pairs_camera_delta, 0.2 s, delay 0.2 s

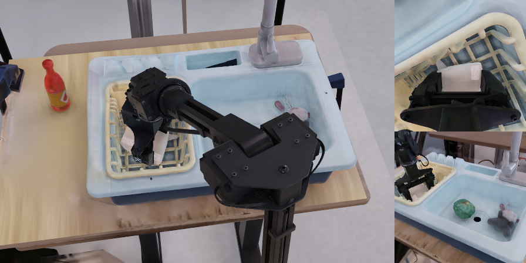R -68 17 849, 0 50 87, -38 80 -46, 55. Camera 722, 0 -60 -80

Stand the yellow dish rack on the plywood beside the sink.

position x=-1 y=-24 z=-20 rotation rx=-1.1 ry=+1.8 rz=+2.6 grip=+1
